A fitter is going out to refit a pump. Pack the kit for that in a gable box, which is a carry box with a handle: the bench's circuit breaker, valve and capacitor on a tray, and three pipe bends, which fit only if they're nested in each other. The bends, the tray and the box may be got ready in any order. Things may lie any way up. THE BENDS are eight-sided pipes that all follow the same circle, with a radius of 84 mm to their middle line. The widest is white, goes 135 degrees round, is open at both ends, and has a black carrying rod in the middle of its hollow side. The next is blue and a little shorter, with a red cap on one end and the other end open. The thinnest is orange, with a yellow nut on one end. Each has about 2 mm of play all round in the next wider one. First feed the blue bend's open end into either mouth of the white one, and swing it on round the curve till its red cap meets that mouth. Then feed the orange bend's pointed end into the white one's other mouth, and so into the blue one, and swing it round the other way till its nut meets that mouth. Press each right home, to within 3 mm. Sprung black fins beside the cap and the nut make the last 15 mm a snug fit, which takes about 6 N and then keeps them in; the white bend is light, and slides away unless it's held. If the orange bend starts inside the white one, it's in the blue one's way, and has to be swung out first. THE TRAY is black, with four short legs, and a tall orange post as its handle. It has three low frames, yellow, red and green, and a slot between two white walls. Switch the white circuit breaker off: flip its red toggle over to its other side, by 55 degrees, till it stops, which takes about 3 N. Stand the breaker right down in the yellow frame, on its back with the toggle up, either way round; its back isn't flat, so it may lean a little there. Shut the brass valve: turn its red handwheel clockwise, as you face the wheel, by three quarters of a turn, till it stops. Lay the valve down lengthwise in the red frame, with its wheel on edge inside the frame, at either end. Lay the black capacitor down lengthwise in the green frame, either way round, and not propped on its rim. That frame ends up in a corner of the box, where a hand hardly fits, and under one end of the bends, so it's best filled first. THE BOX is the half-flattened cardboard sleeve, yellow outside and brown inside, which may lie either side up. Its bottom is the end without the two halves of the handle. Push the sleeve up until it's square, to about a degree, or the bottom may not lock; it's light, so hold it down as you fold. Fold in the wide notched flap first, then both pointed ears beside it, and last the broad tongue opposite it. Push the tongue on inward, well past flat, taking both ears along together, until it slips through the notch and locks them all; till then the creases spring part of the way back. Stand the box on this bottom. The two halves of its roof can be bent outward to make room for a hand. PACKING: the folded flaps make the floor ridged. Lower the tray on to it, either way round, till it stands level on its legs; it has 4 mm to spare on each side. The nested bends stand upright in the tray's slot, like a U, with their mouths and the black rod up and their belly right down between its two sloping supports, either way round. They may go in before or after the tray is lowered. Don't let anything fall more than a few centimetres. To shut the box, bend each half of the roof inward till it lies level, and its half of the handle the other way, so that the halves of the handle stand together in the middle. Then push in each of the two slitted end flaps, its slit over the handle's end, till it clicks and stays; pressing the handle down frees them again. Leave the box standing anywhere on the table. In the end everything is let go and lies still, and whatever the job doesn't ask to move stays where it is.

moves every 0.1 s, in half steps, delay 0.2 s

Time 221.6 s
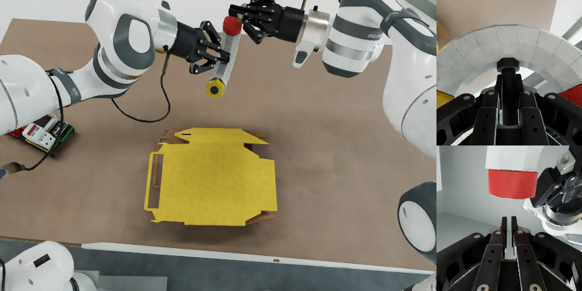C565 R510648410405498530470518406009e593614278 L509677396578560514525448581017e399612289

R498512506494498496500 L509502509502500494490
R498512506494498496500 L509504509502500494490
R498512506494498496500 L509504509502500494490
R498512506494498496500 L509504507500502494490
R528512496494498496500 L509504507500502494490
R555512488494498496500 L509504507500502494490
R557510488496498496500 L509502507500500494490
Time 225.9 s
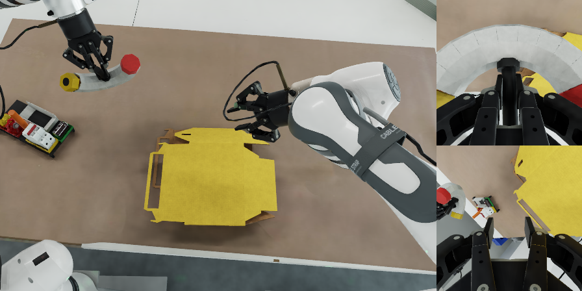C565 R512675348431569520542561432043e599605227 L425688388523588458596487525017e383621301

R500528442504488478500 L435508493490534499490
R499532434506486473500 L421508490486538501490
R500524446502490480500 L445504494490530497490
R500524444502488478500 L443504494488530497490
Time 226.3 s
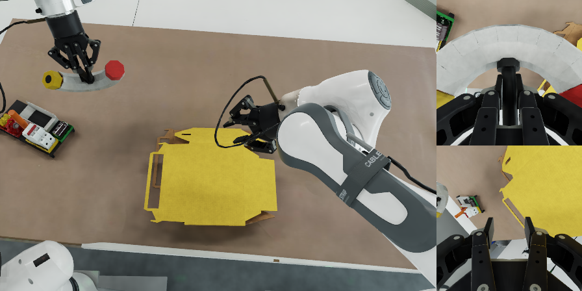C565 R510678341437576518553558438043e599605223 L413689387513587452599492513017e381625305

R501526440502486476500 L435506493486534499490
R499530432502482472500 L421506490484538501490
R502524444500488480500 L445504494488530497490
R502524442500486480500 L443506494486530495490
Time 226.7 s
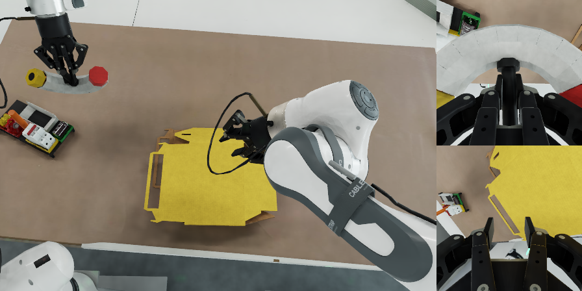C565 R508681333445582516564554445043e599606219 L402690386503585447600497501017e380628308

R503526438500484476500 L433506493484532497490
R503530430500482472500 L419506490482536499490e506524526
R504522444498488478500 L443504494484528497490e508518519
R504522444498488478500 L441506492484528497490
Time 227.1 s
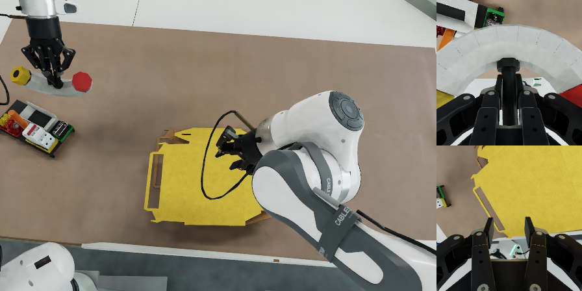C565 R507684326452587514574548453043e599607216 L391692385493581442599500488017e380630311

R505526439498484476500 L433504491482532497490
R505530433500482474500 L421506488478536498490
R500536422500478470500 L413508489476536498490
R499542414499474466500 L411514489474536498490
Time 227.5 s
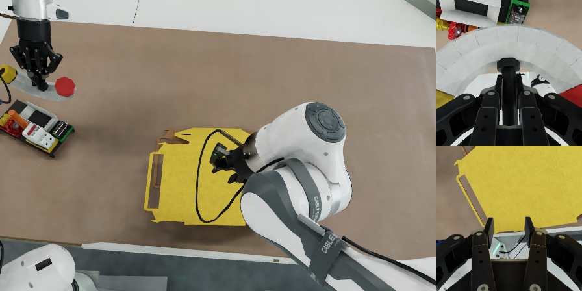C565 R505687319459590511581542459043e599608214 L382693385485578439598502478017e381632313

R503534430498480470500 L433512491478528496490
R503536430498478470500 L449520490480524496490
R501540430498476468500 L459526491484520495490
R502532444496480474500 L471522490486518495490
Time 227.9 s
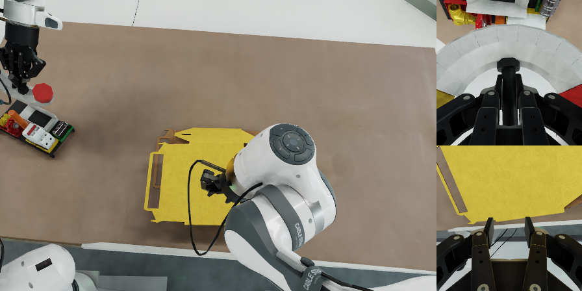C565 R503694307472596507592529472043e598608212 L367695384473571435593502463017e379635315

R496540442494478472500 L477534490488514495490
R496548444492474471500 L483542491490512495490
R493544454492478475500 L485540491491510493490
R489548461490480477500 L489546491493510492490
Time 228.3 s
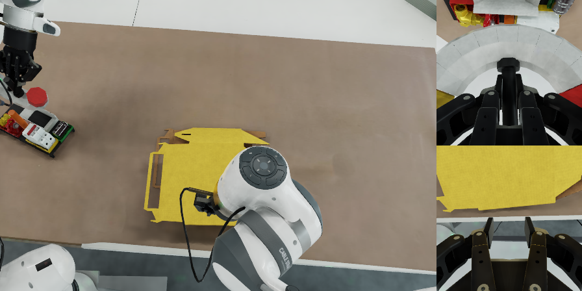C565 R503700297484599506597516484043e597609212 L362698383470568433591501460017e378636316

R490546469488482479500 L491546491493510492490
R490542475488484479500 L493542490496510494490
R491538483489490485500 L495536490496508494490
R491532489489496491500 L495528490496508494490
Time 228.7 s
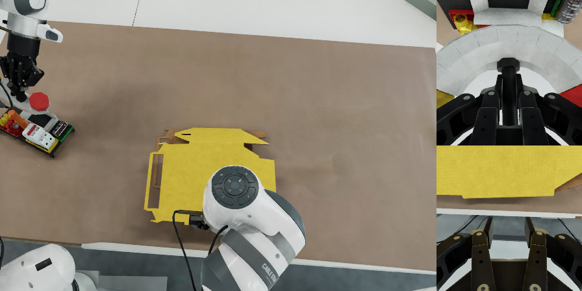C565 R503707291494600504600506495043e595608214 L361704384469567433591500459017e377638317

R494528494492500495500 L495520490496506496490
R494524500496500494500 L497518490496506496490
R494522502 L497516490496506496490
R494522502 L497514490496506496490
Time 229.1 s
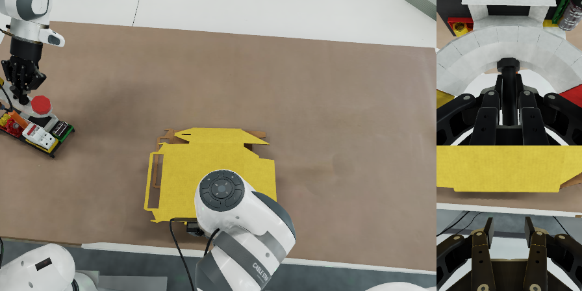C565 R502712289498600500600502499043e593607218 L361708384469567433591500458017e376638317

R496524502 L497512490496504496490
R498526504 L497510490496504496490
R500524506 L497508490496504496490e502494496
R500518506 L497508492496504496490
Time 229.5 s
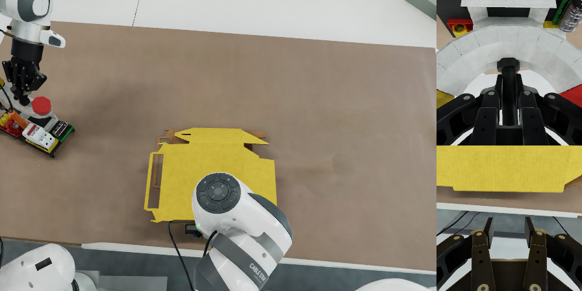C565 R502714288499600500600501500043e593606220 L361708383469567433590499457017e376638317

R500514506 L499508492496504496490
R500510506 L503504492496506494490
R500510506 L505504492496506494490
R500510506 L505502492496506494490
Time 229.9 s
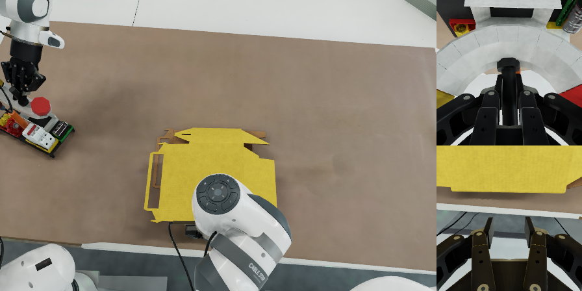C565 R502715288499600500600501500043e592606221 L360709384468567433591500458017e376638317

R500510506 L505502490496506494490
R500510506 L505502490496506494490
R498508506 L505502490496506494490
R496506504 L505502490496506494490
R496502502 L505502490496506494490
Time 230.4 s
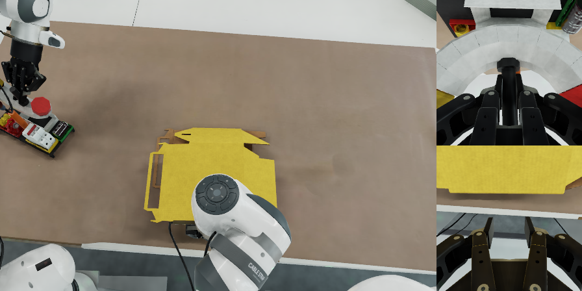C565 R502716288500600500600500499043e592606221 L360709384468567433591500458017e376638317

R496498502 L505502490496506494490
R496496500 L503500492498504494490
R496494500 L502498494
R496494500 L502496494
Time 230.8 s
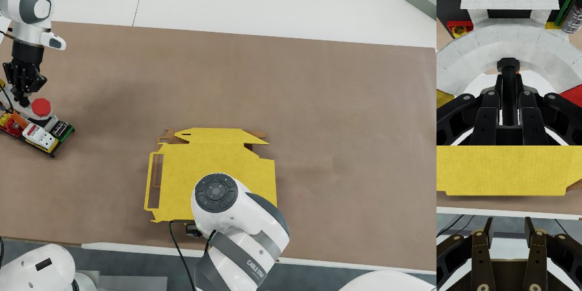C565 R502717289500600499600500499043e592606223 L361710383468566432590499456017e377638317

R496494502 L502494494
R496494502 L502494494
R496494502 L502494494
R496494500 L502494494
R496494500 L502494494
R496496500 L502494494
R498496500 L502494494
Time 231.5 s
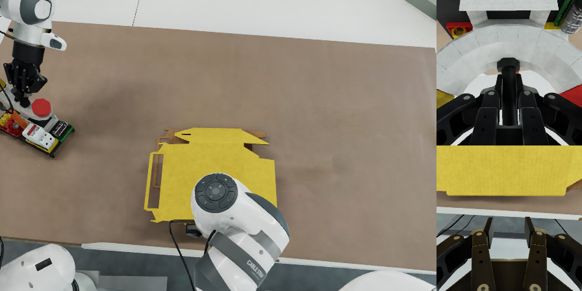C565 R502717289500600500600500499043e592606223 L361710383468566432590498456017e377638317

L500496494
L500498496
hold
hold
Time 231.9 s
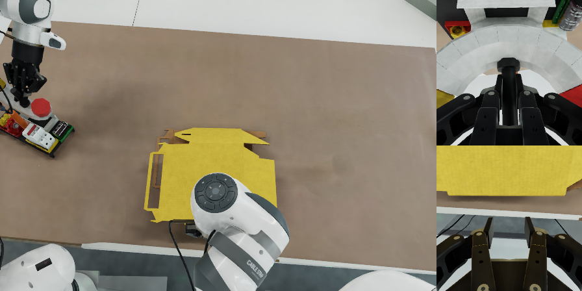C565 R502717289500600500600500499043e592606223 L361709383468567432589497455017e377637316

hold
hold
hold
hold
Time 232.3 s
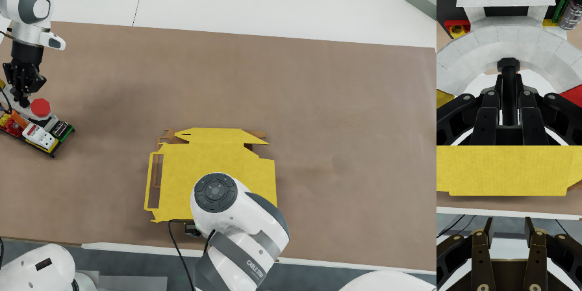C565 R502716289500600500600500499043e592606223 L361709382468567432589497455017e377637316

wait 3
L498502500
L498504500500500502490
L496506500
L496508502498500504490
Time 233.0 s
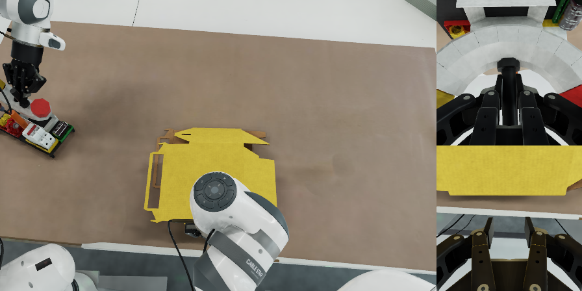C565 R502716289500600499600500499043e591606223 L361710382469567432589497455017e377637316

L496512502
L496516502
L498520504
L498524506
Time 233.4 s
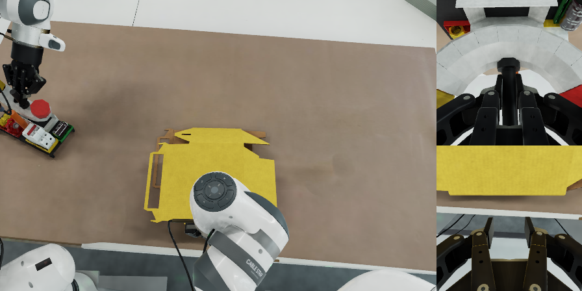C565 R502716289500600499600500499043e591606223 L360710382468566432590497456017e376637316

L500526506
L500526506
L500528506
L500530506
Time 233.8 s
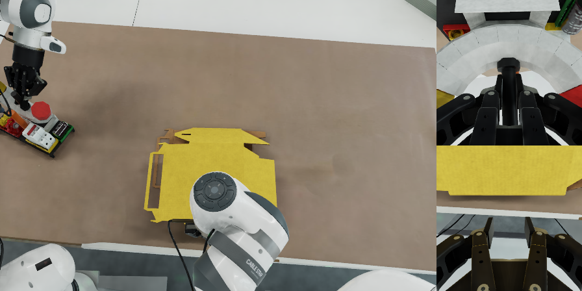C565 R502716289500600499600500499043e591606223 L360713382468566432589497455017e376637316

L501534508
L501536508
L503538508
L503540508
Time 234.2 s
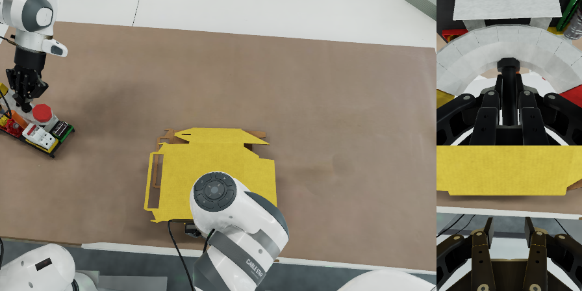C565 R502716289500600499600500499043e591606223 L360715381467566432589497454017e376637316

L501542508
L500546506500496504490
L500546506500496504490
L500540504498496504490
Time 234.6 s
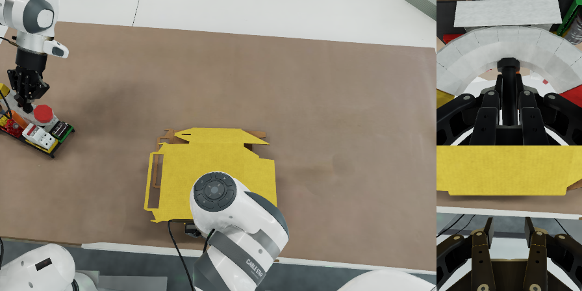C565 R502716289500600499600500499043e591606223 L360717382467567433589497454017e376638316

L500528504498496504490
L500520506500496504490
L498518506500496506490
L498518506500496506490
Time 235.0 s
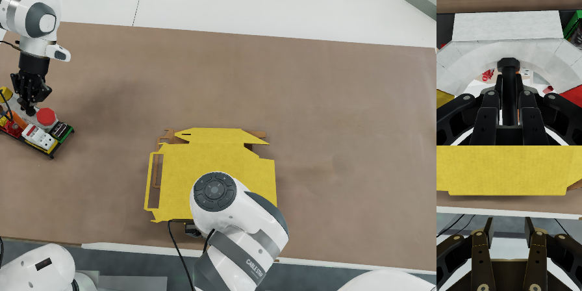C565 R502716289500600499600500499043e591606223 L360720382468567433589496454017e375639317

L498518506500496506490
L498518506500496504490
L498518506500496504490
L498518506
L498518506
L498518506
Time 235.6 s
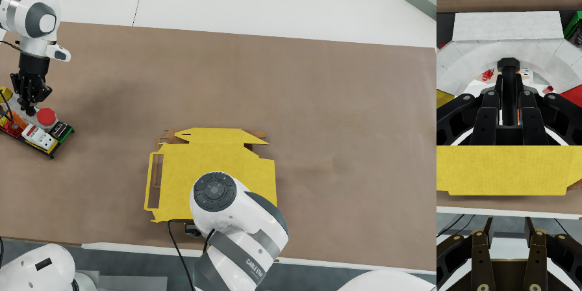C565 R502716289500600499600500499043e591606223 L360720382468567433589497455017e375639317

L498518506
L499518508
L499518508
L499518508
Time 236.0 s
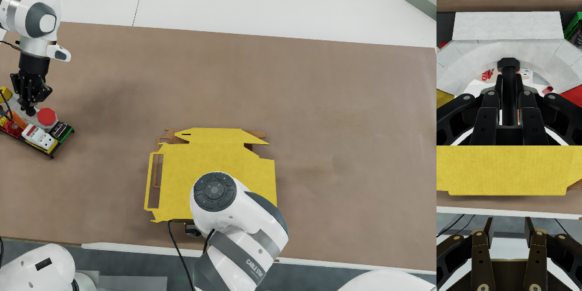C565 R502716289500600499600500499043e591606223 L360720382468566433589498455017e375639317

L498510504
L500504502
L500504502500500500514
L500504502500500500514
L500504502500500500514
L500504502500500500508
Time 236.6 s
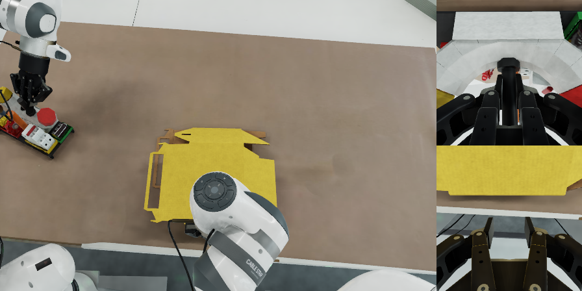C565 R502716289500600499600500499043e591606223 L360720382468566433589498455020e375639317

L502502504
L502500504
hold
L500498504
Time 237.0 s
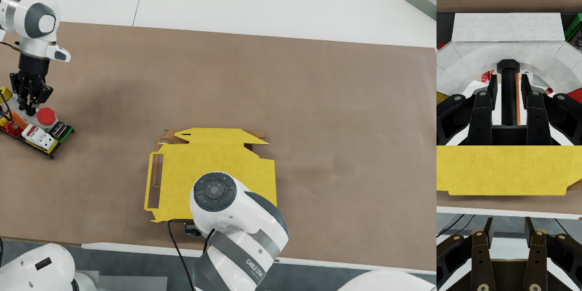C565 R502716289500600499600500499043e591606223 L360721381469567432590498456031e375639317

L498498504
L498498504
L498498502
L510478521
L519456541
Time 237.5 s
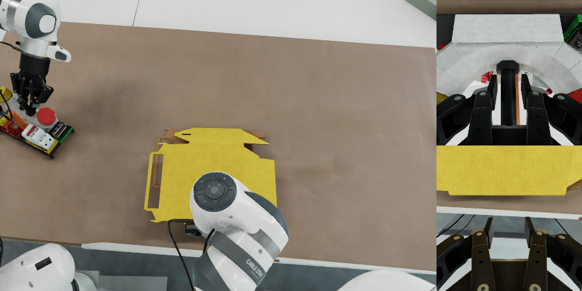C565 R502716289500600499600500499043e591606223 L361721382468567433590498456031e375639317

L534440556502494500500
L547432565506490498500
L558438556510476497500
L566446545516464497500
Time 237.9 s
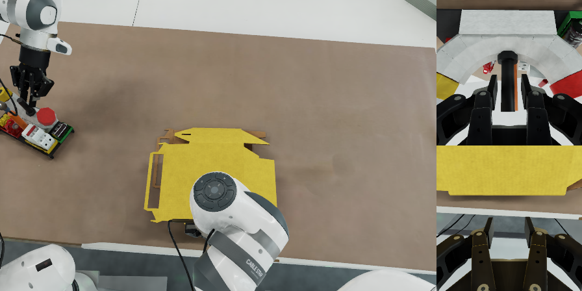C565 R502716289500600499600500499043e591606223 L363715385468567433590499457031e377641319

L574454528518454495500
L583458516517450491500
L587458507517448489500
L590458501517448491500
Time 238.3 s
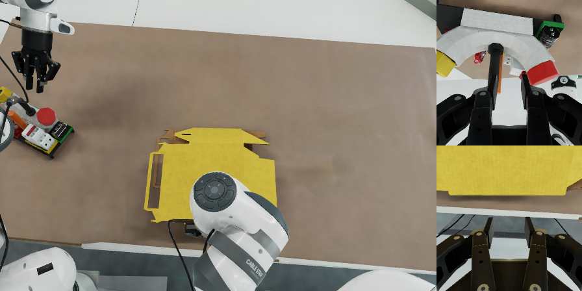C565 R502716289500600499600500499043e591606223 L371707391478572434596503472031e381644323

L594460495515450491500
L593462489515450491500
L593472481514450493500
L590480471512450493500
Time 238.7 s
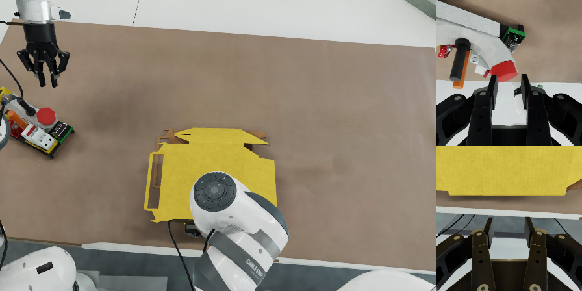C565 R502716289500600499600500499043e591606223 L384703392499577437600501499031e379643321

L587492463508450495500
L585502455506450496500e507404413
L583512452504448496500e517404410
L578520448504448496500
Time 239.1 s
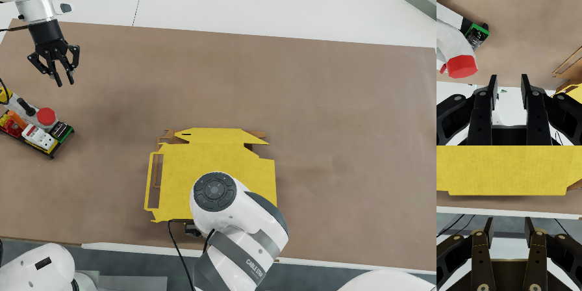C565 R502716289500600499600500499043e591606223 L397701391518580443597496525031e376636315

L572524446502446496500
L568528447502446496500
L564532447500444496500
L562534449498444494500
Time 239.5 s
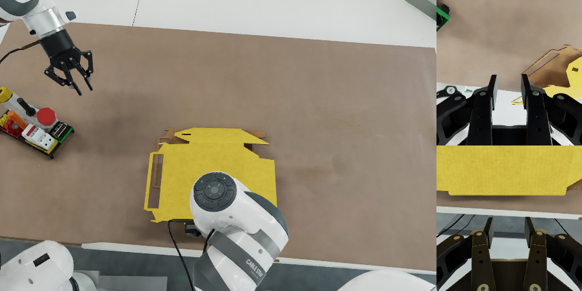C565 R502716289500600499600500499043e591606223 L411705387536579450587491548031e377627306

L562534449497444492500
L563534453497444492500
L561532455495444492500
L561532457493444492500
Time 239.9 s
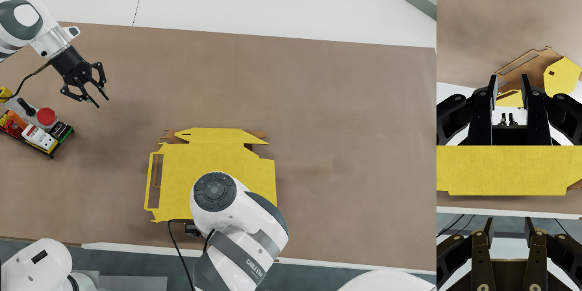C565 R502716289500600499600500499043e591606223 L422711381552575458571489569031e380620297

L559532459493444490500
L559532461493444490500
L555534464491444491500
L554534466489444491500
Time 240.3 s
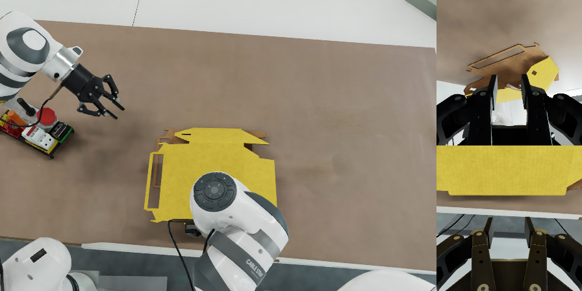C565 R502716289500600499600500499043e591606223 L433717376567568468551489585031e384615291

L552534468489444489500
L552534470487446489500
L548534474487448487500
L544534479487450487500
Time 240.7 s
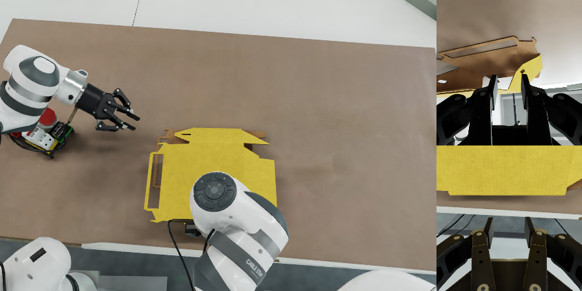C565 R502716289500600499600500499043e591606223 L445723370579558480528494596031e389612287

L539532487493460492500
L535530491498472498500
L534528499504482504500
L533524506506488504500
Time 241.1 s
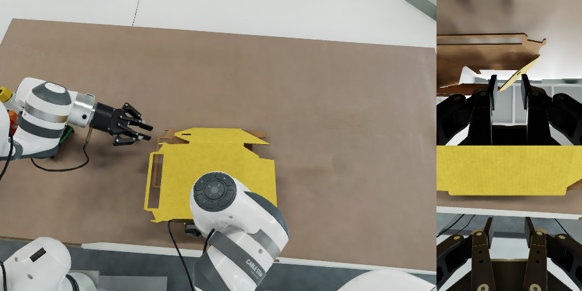C565 R502716289500600499600500499043e591606223 L454728365586549491508503600031e391612286

L525520510508490503500
L521518514508490501500
L517518517508490501500
L515520517508492499500
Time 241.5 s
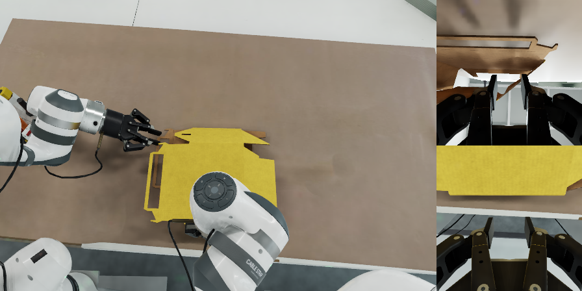C565 R502716289500600499600500499043e591606223 L460731363586551493506504600031e392611286

L513520517508492499500
L509518517508492499500e503506514
L510516519508492497500
L510516519508492499500
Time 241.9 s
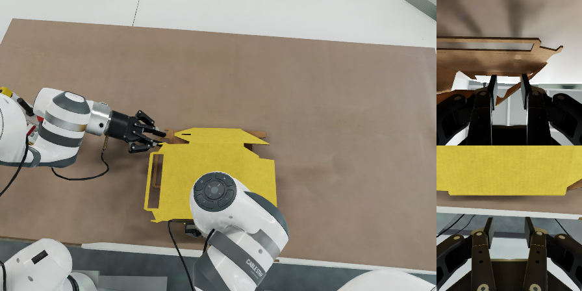C565 R502716289500600499600500499043e591606223 L464733363586551494505504600031e393612287

L508514521508492499500
L502512522508492499500
L496508524508492497500
L494506525508490497500
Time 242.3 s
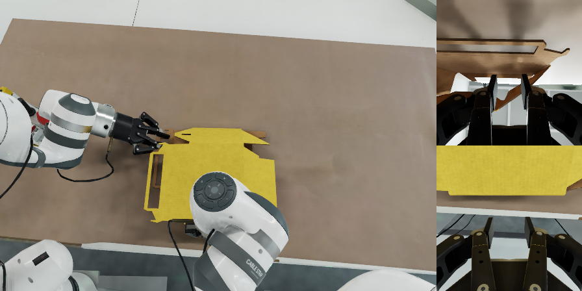C565 R502716289500600499600500499043e591606223 L466735362585552493506504600031e393612288

L492506527508490497500
L492506527508492499500
L492506525508492499500
L492506525508492499500
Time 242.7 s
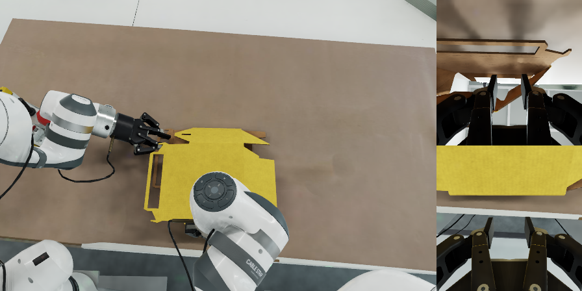C565 R502716289500600499600500499043e591606223 L467735362586551493505504600031e392613289

L492506525508492499500
L492506525508492499500
L492506525508492499500
L494504521506494500500
L497502512504496498500
L499500508
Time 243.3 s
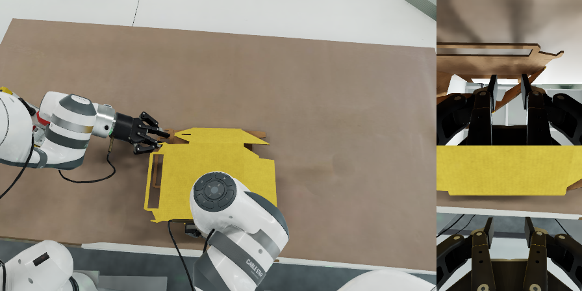C565 R502716289500600499600500499043e591606223 L466735364586551496503502600031e393613289

L500498506
L500498506
L500498506
L500498506
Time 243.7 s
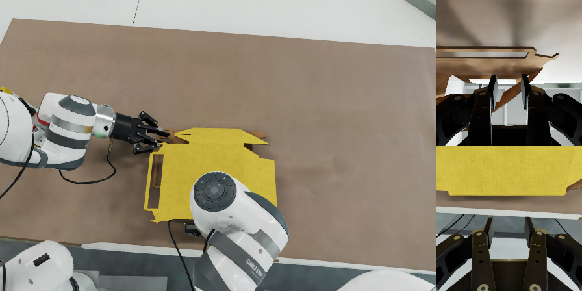C565 R502716289500600499600500499043e591606223 L465736365586551497502501600031e392613290

L500498506
L500496506
L500498504
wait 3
R498516504 L512506501
R498534506 L522512500
R499550508 L530520500
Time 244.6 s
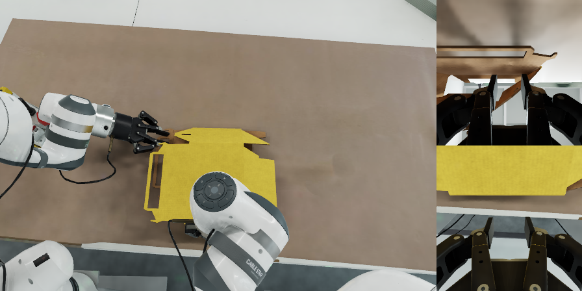C565 R502716289500600499600500499043e591606223 L466736365586551498502500600031e392613290

R497562510 L536522501
R493566511 L526518502
R491568511 L516514503
R489550509 L506510504
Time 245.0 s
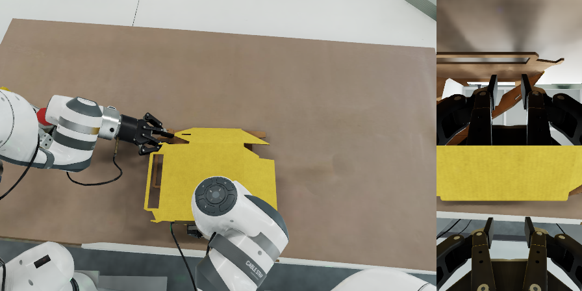C565 R503721290501600501600499499043e590606224 L469739365586551498502500600031e392614292

R488534505494502502500 L502508504
R488520503 L500506504
R488510503 L500506504
R488506501 L500514504
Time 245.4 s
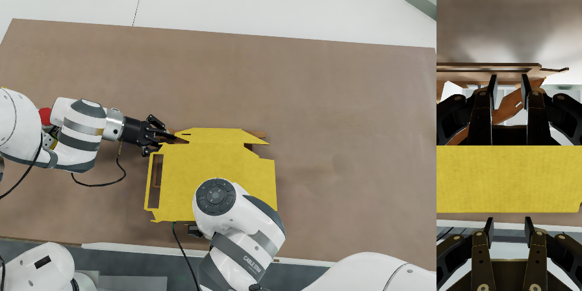C565 R503727291501600500600499499043e588605230 L471741365586551498502501600031e391616295

R488506501 L500522502
R488506501 L500532502
R488506501 L498540500
R489502519 L498540498
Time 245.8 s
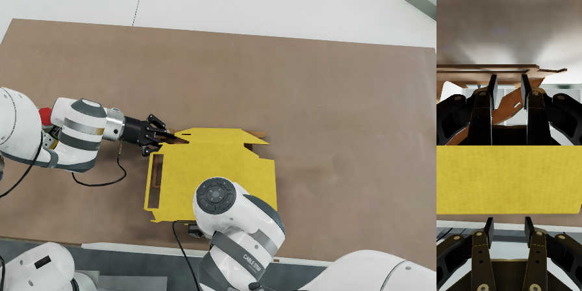C565 R503728291501600499600499498043e588605230 L471741365587550498502500600031e390616296

R491496535 L496540496
R492484547 L496540496500500506500
R492472553 L496540494501500508500
R492468555 L496540494501500508500
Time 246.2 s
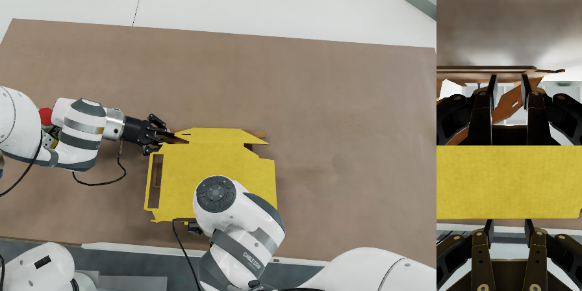C565 R503727293500600501600500498043e588605231 L471741366588548498502500600031e389617297

R497464560 L493540492501500508500
R499466566 L493540490501500508500
R499470568496496500500 L493540490501500508500
R500482552496494500500 L493540490501500508500
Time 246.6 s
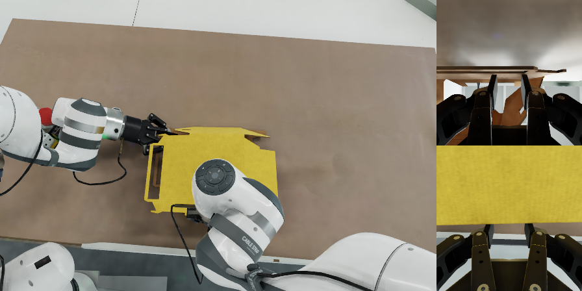C565 R502723300500600501600500496043e587605234 L472741366588548498502500600031e389617297

R502488546494494500500 L493540490501500508500
R501492542494494500500 L493540490501500508500
R503492538494494498500 L493540490501500508500
R503494536494494498500 L493540490501500508500
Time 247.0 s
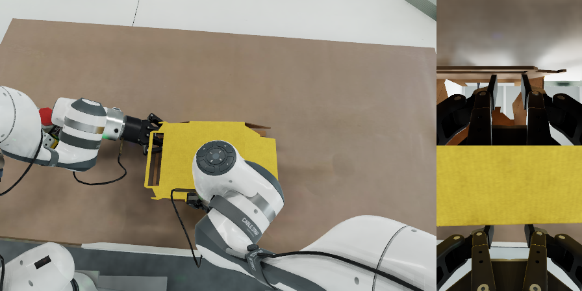C565 R502720307499600501600501496043e587605237 L472741366588548498502500600031e389617297

R503496534494494498500 L493540490501500508500
R502496532494494500500 L493540490501500508500
R502498526496494500500 L493540490501500508500
R502498524496494498500 L493540490501500508500
